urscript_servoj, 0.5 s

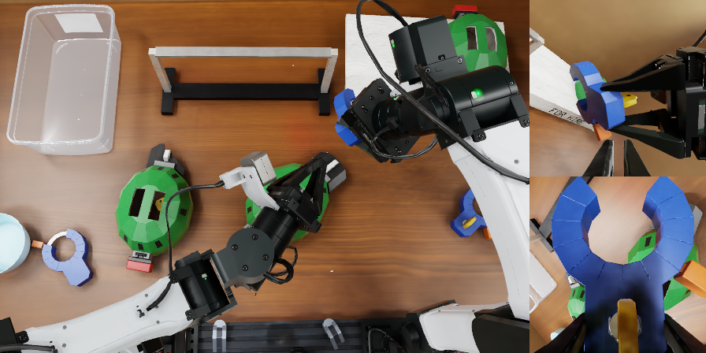R joints 16 88 97 -76 -15 62, 307 -109 268, 24 37 -90, -62 -65 -44, 42. L joints -61 67 33 32 -28 -58, 242 -49 283, 82 -57 -3, -28 -45 85, 9. Camera 30 32 894, 31 -1 -95, -2 -100 0
servoj([0.2756, 1.5438, 1.6850, -1.3335, -0.2682, 1.0756]) # right
rq_move(140) # right
servoj([-1.0694, 1.1673, 0.5813, 0.5542, -0.4932, -1.0091]) # left
rq_move(231) # left

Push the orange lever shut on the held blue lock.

servoj([0.2949, 1.6343, 1.8665, -1.4072, -0.3219, 1.3438]) # right
rq_move(255) # right
servoj([-1.1184, 1.4422, 0.6853, 0.7294, -0.6403, -1.1161]) # left
rq_move(232) # left
